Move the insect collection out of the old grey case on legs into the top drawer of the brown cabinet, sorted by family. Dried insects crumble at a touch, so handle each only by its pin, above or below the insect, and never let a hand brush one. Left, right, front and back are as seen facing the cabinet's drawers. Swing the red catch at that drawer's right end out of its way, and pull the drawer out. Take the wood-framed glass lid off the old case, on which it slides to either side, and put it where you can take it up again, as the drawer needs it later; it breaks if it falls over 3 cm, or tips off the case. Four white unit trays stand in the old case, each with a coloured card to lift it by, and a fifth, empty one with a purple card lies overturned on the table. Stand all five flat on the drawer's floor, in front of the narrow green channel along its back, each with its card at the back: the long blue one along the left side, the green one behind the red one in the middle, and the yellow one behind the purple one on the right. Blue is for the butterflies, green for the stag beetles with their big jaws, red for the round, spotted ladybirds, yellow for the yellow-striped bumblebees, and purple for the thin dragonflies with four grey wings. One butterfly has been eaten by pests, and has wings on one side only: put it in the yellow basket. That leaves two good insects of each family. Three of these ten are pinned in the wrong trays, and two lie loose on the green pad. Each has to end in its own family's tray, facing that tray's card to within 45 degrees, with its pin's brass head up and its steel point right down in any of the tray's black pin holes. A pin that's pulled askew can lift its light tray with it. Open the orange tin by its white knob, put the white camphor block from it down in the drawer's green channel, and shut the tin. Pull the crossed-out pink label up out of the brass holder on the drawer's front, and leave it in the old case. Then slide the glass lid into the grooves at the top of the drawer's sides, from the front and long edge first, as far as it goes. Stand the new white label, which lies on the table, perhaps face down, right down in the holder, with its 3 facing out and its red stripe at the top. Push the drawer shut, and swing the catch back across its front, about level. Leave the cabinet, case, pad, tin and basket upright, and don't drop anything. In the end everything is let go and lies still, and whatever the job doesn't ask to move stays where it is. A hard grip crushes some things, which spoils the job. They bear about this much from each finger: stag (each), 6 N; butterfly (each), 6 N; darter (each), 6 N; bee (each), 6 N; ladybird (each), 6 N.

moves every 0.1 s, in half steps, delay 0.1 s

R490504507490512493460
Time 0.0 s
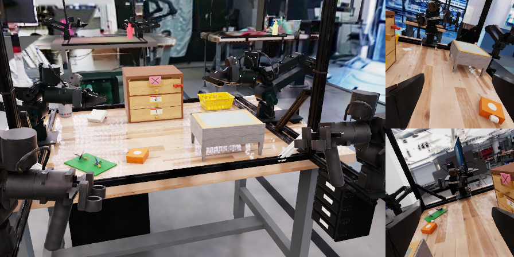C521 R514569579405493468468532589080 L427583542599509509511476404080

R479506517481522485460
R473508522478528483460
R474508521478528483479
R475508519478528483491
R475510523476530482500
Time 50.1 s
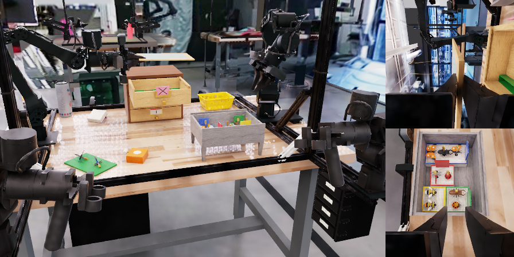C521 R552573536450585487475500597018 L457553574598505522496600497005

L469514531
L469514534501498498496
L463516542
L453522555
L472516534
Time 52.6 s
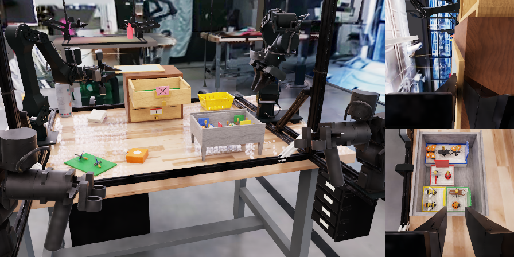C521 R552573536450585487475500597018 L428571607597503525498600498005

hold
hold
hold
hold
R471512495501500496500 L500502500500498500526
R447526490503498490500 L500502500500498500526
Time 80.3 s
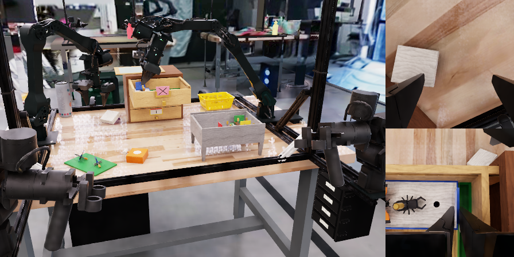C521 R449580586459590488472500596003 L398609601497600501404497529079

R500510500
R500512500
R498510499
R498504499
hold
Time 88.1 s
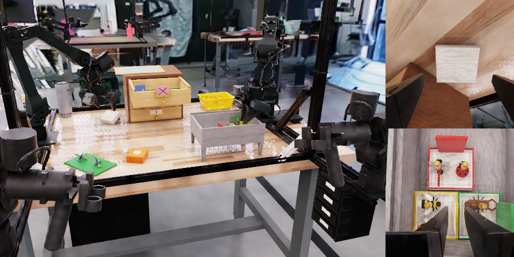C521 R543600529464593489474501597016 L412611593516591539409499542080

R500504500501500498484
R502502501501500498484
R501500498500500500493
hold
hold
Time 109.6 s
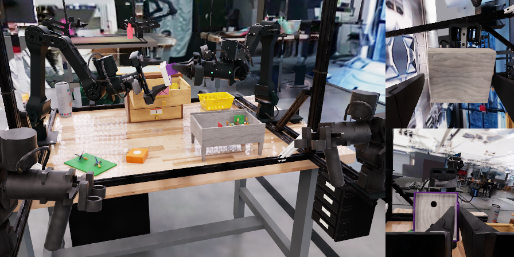C521 R484550540401488492493484599003 L481556533597477500523596513079

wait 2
L473508499
L444516500
L434524498494500505500
L439524491490498510500
R498504516502498484499 L447528484480496520460
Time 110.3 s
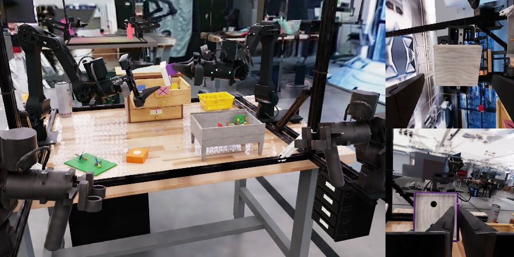C521 R484550540401488492493484599003 L471559532598479501521597511079

R495510534504498468499 L452530484475494526460
R493518542503498460499 L455532483473494529460
R493518542503496460499 L453530482473494529469
R496514542502496461499 L453532482471492531482
R496514542503496460499 L452532484471492531492
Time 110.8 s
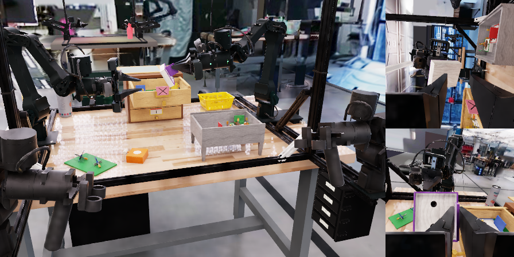C521 R483553549402516490488484598003 L459566528600502508498600491023

R496514542503496460499 L453532482473494529500
R496514542503496460499 L452530481473494529500
R497512540502496461499 L453528482473492529500
R497512540505496461499 L453528479471492528500
R496516542505496461499 L453530482471492528500
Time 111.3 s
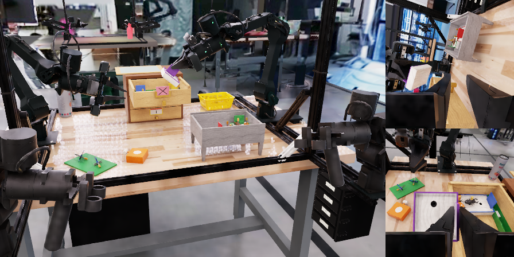C521 R481556560414549488480488597003 L447574524595531510474591467018

R496516542503496460499 L453528479473494529500
R497516540503496460499 L452528481473494529500
R497514540503496460499 L452528481472494527500
R496514542503496460499 L453528479473494529500
R497512540503496460499 L454528478473494529500
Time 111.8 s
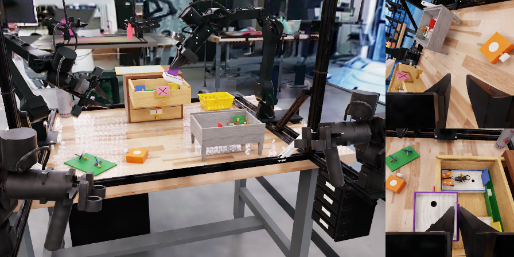C521 R479560571436576488475494597003 L435582519583555506456572446018

R498512542503498460499 L451528478473494529500
R498512542503496460499 L451530478473494529500
R500526530502498471499 L453526479471492528500
R501540518502498481499 L453528479471492528500
R503556502500498490499 L451528478473494529500
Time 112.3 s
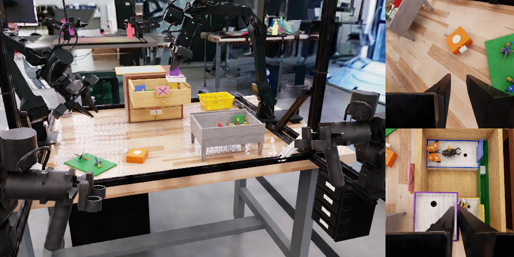C521 R479566580463592489472500596003 L421590514565576493445541427018

R506562499 L453528479474494528500
R505544496 L471516485484496518500
R502516497 L474514488485496516500
L471516488484498518500
L468518486482498517500
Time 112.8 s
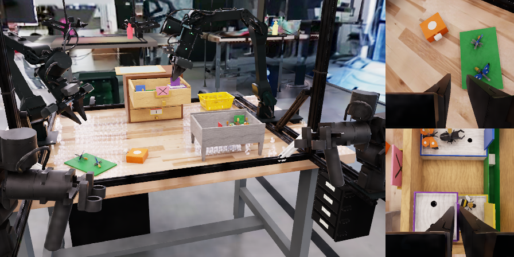C521 R480574581465593489472501596003 L412595510550585482443517420018

L483512492490498510500
L486508495492498507500
L485508493491496508500
L484510495493498510500
L486508495493498510500
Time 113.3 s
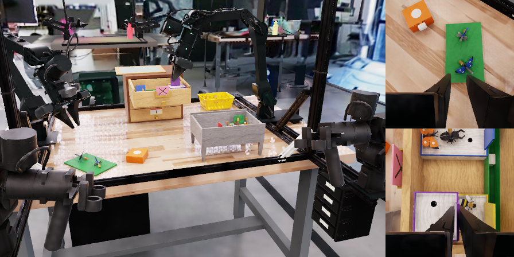C521 R480574580465593489472501596003 L408598508544587477444507418018

L491506496494498505500
L491504496494500505500
L491504496495500506500
L491504496496498505500
L492504497496498505500
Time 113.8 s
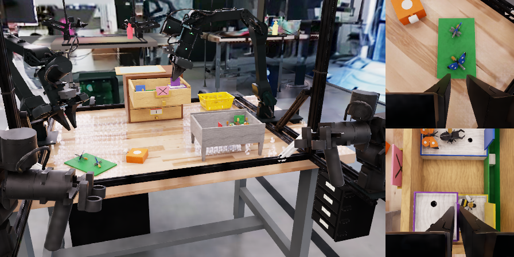C521 R480574580465593489472501596003 L406599507539588472444499417018

L496504499
hold
hold
hold
hold
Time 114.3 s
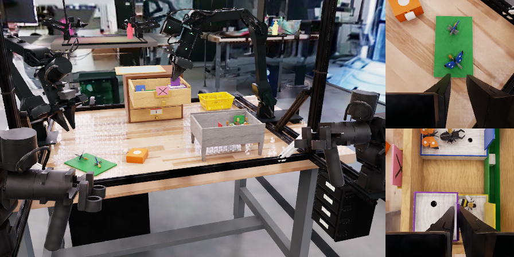C521 R480574580465593489471501596003 L405600506538588471445497417018

hold
R504510495
R504518491
R503524492
R501522498
R500520500
R500508500
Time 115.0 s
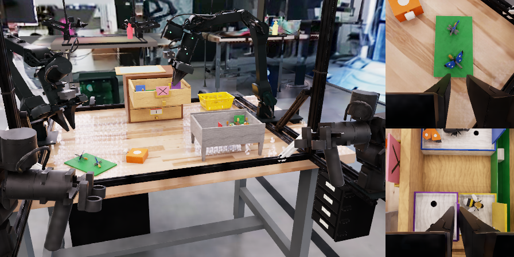C521 R481579579465593488471501596003 L405600506538588471445497417018

R500506500
R502510501
R500512500
R500510500
R500508500
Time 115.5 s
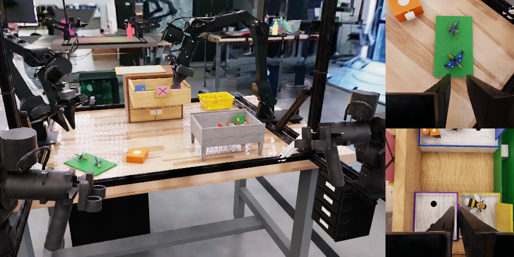C521 R481581579465593488471501596003 L405600506538588472445497417018

R500508500
hold
hold
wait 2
R500502500500500500515
R500500500499500502515
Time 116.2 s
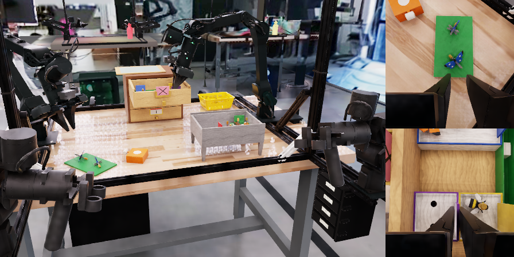C521 R481583579465593488471501596004 L405600506538588472445497417018

R500500500500500500512
hold
hold
hold
hold
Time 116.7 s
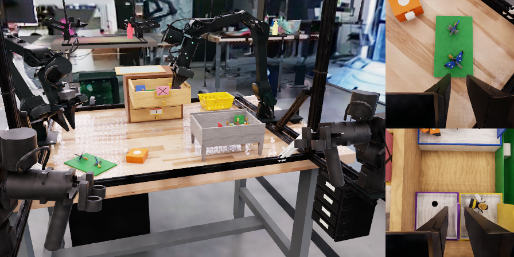C521 R481582579465593488471501596016 L405600506538588472445497417018

R504474501
R507448500
R528450483499502504500
R547464465498502506500
R549478462
R551486463499502502500
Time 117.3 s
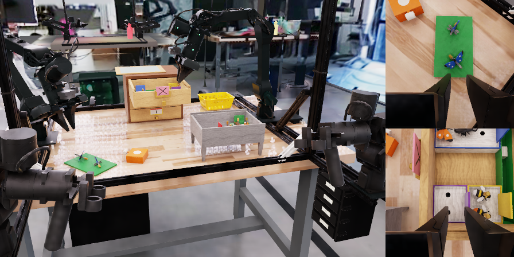C521 R488573573462592487472502596016 L405600506538588472445497417018

R558494464498504503500
R558498464
R557506465
R559512465500502500500
R558518466
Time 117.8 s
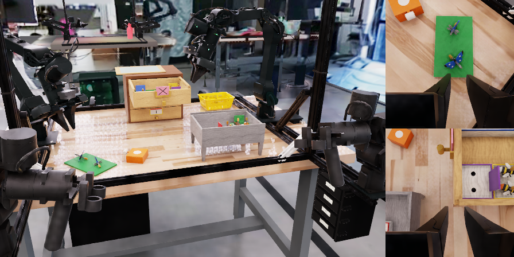C521 R501573566461591488473501596016 L405600506538588472445497417018

R557518468
R558524466
R558524466498502499500
R557526468
R559526469
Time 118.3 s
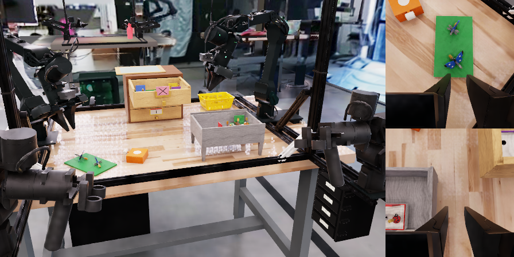C521 R517579556461591488475502597016 L405600506538588472445497417018

R557526471
R556528470501498498500
R555530471
R551530473
R533520483
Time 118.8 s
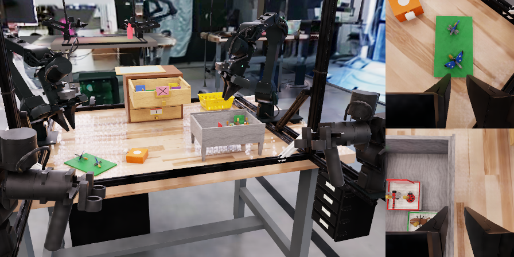C521 R530585550461592489474501597016 L405600506538588472445497417018

R525514487
R524514488
R525516487
R521514489
R516510492
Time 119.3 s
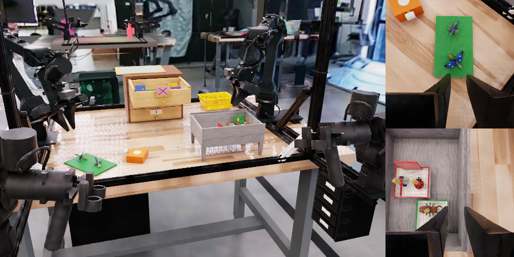C521 R536589546461591489474501597016 L405600506538588472445497417018

R512508494
R510506493
R509506494
R508506496
R508506496
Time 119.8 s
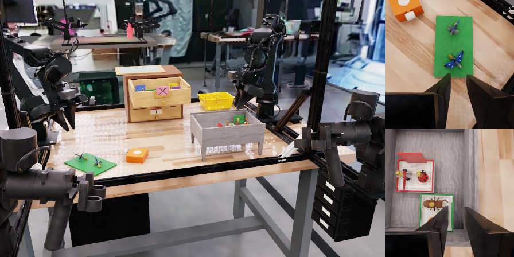C521 R539591545461591489474501597016 L405600506538588472445497417018

R508504496
R507504498
hold
hold
hold
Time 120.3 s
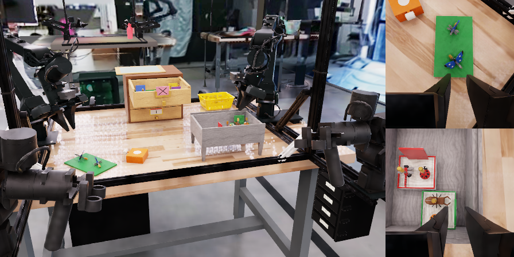C521 R541592544461591489474501597016 L405600506538588472445497417018

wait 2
R500514500
R500524500
R500520500
R500516500
R500518500
R500518500
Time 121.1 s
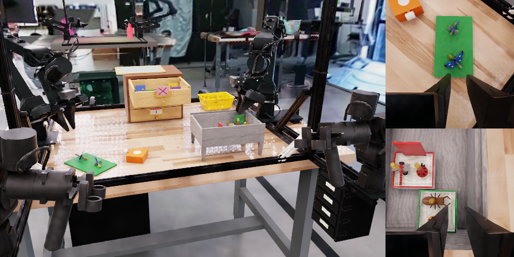C521 R541596544461591489474501597016 L405600506538588472445497417018

R500510500
R500510500
R500510500
R500510500
R500510500
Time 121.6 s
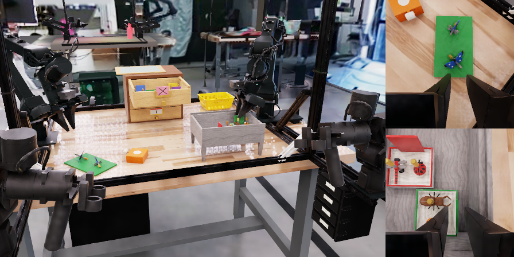C521 R541599544461591489474501597016 L405600506538588472445497417018

R500512500
R502508501
R500502500500500497484
R500500500500500497484
R500500500500500500493
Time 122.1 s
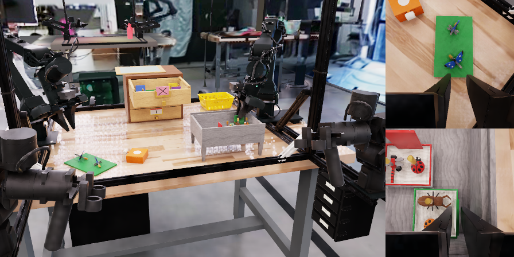C521 R540600544462592489475501597003 L405600506538588472445497417018

hold
hold
hold
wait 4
R500476500
R500454500
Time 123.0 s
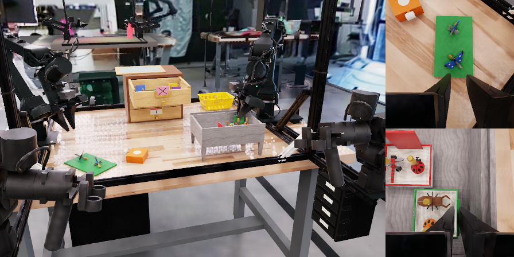C521 R541600544461591489474501597003 L405600506538588472445497417018

R497430500
R498422503
R466426512
R435434523501502498499
R425448529
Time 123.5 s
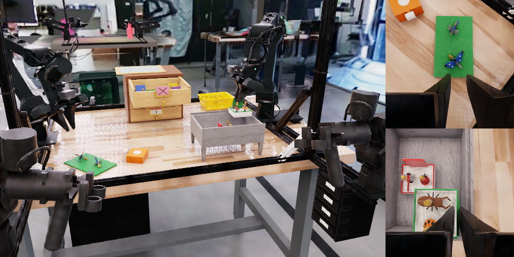C521 R537584546462592489475501597003 L405600506538588472445497417018

R432458526
R439464524502500501499
R462476514
R461476515
R449472521
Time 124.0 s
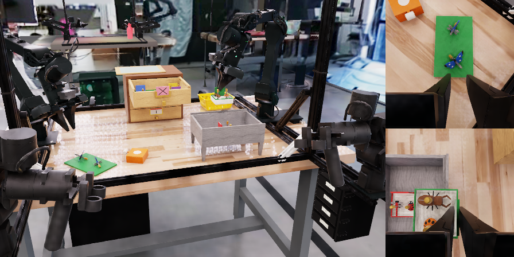C521 R522575552463592491476500597003 L405600506538588472445497417018

R434466528
R459478517
R459480517
R450476522
R435468529
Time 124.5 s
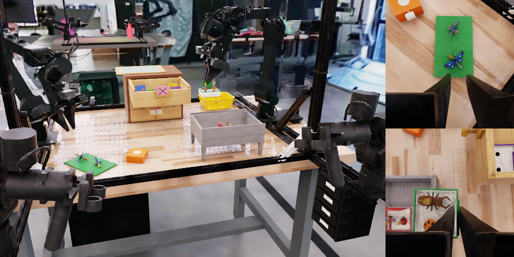C521 R510570557463592491476500597003 L405600506538588472445497417018

R459480517
R460482520
R449482527
R437476537500498500499
R460484523
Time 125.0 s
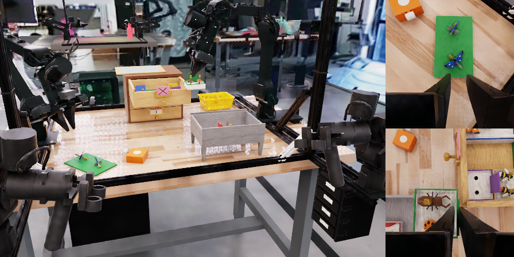C521 R495565564463592490476500597003 L405600506538588472445497417018

R461488525
R451490531
R437486540500498503499
R462490524
R462494527
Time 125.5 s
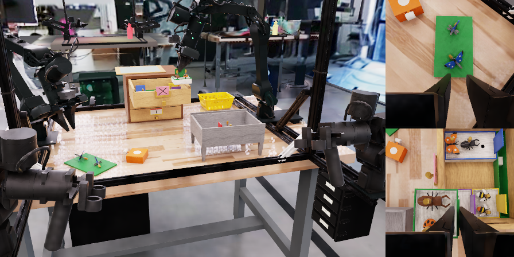C521 R485563571463593490474500597003 L405600506538588472445497417018

R450494532
R438494546499500502499
R461494528
R462498527
R452500534500498503499
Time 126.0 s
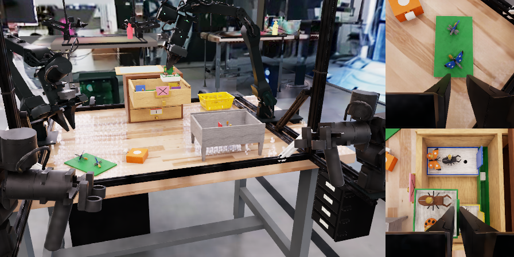C521 R474562579463592489473501596003 L405600506538588472445497417018

R442500546
R463498529
R474512521500498503499
R478522516
R477528520
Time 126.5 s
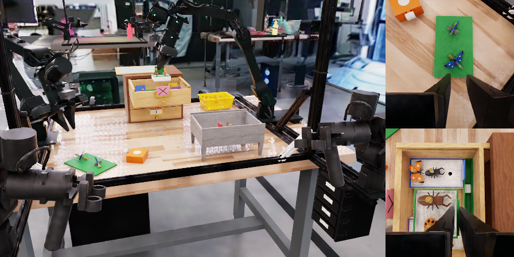C521 R465565586462592488472501596003 L405600506538588472445497417018

R486514512
R495514504
R497516500
R499520502
R499512502
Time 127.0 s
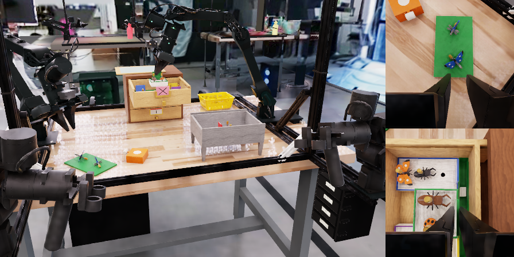C521 R462570589462592488472501596003 L405600506538588472445497417018

R499510502
R499508502
R499508502
R499508502
R499508502
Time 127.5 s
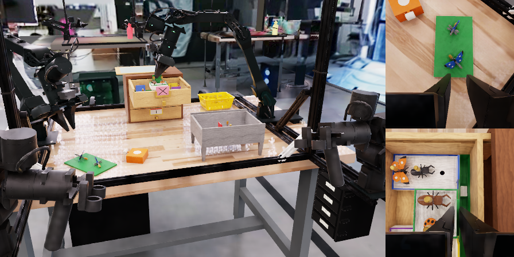C521 R462573589462592488472501596003 L405600506538588472445497417018

R499504502
hold
hold
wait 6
R498510503
R498520506500498497499
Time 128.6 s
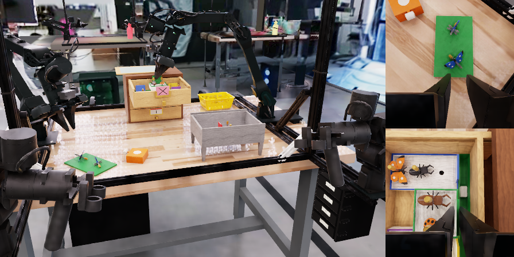C521 R462574589462592488472500596003 L405600506538588472445497417018

R498526503
R497522500
R498520499
R500510500
R501510498
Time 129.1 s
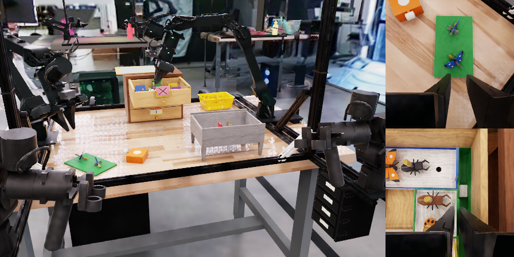C521 R462579590463592488471501596003 L405600506538588472445497417018

R500508500
R500512500
R500512500
R500510500
R500508500
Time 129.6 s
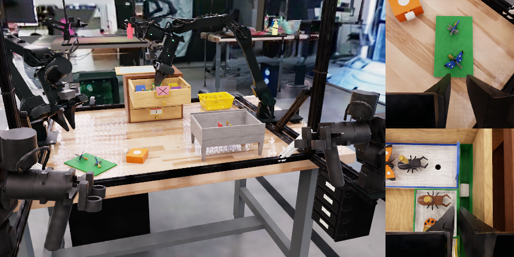C521 R462582590463592488471501596003 L405600506538588472445497417018

R501504498
hold
hold
hold
R500500500500500500515
R500500500500500500515
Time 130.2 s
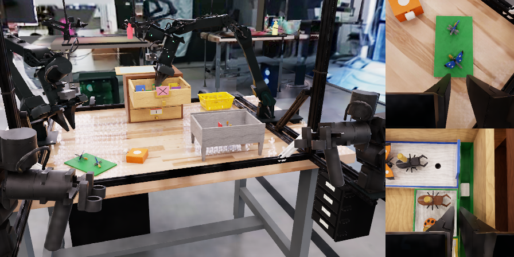C521 R462582590463592488471501596004 L405600506538588472445497417018

R500500500500500500512
hold
hold
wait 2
R504474498
R508448496500498500500
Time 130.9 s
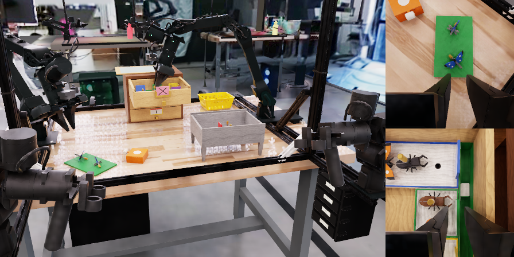C521 R462582590463592488471501596016 L405600506538588472445497417018

R520452470500484503500
R533474447500472503500
R530490450500474503500
R531492453500476503500
R536490447501472506500
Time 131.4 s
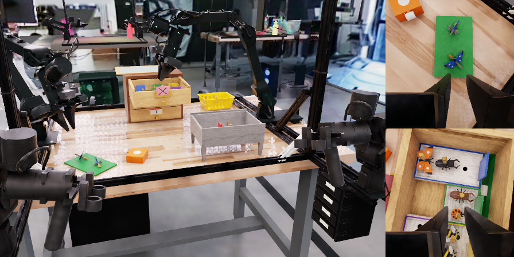C521 R467573581463591482457500590016 L405600506538588472445497417018

R531492453500474503500
R532494451500474503500
R540494447500470503500
R534496453500474503500
R535498454499474504500
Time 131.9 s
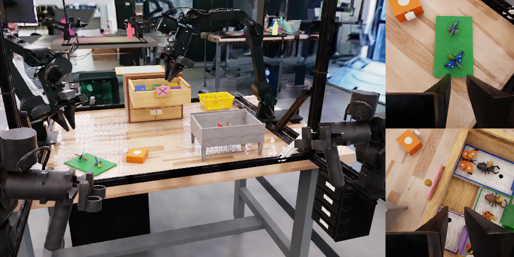C521 R476571567466590474436498577016 L405600506538588472445497417018

R542502449499472504500
R534502455499476502500
R536502457499474502500
R540504450499470502500
R536506457502474501500
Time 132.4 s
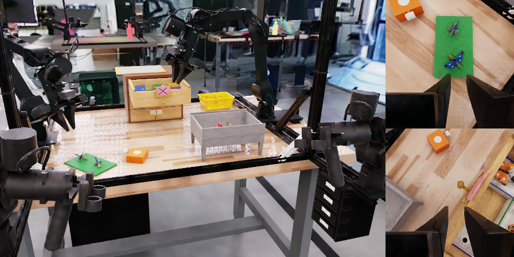C521 R485571556470589466421498562016 L405600506538588472445497417018

R534508458500474503500
R542512454499470502500
R535512461500474500500
R536512462500474500500
R544518456500470500500
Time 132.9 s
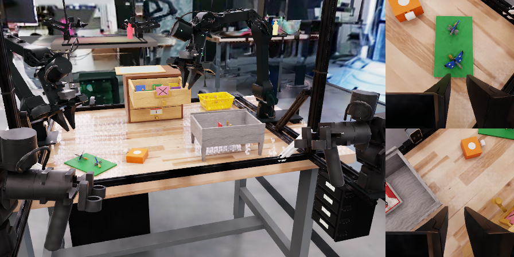C521 R494573544478589459409497541016 L405600506538588472445497417018

R537516461498474499500
R535518464498474499500
R542524459500472500500
R538520463500474500500
R535522467501474498500
